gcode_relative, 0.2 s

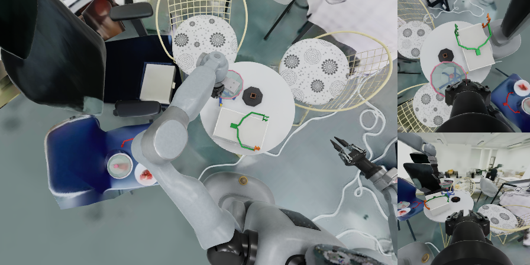R 418 -231 205, 62 62 -48, 71 -70 2, 22. L 525 291 156, -1 -16 -99, -92 39 -5, 4. Camera 221 327 1141, 12 2 -99, 20 -98 0

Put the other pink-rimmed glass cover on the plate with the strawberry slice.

T1 G91 G1 X4.2 Y21.4 Z10.2 A0.2 B-3.7 C3.0 S26.1
T2 G91 G1 X-7.3 Y-9.6 Z15.3 A-4.8 B0.1 C0.5 S0.0
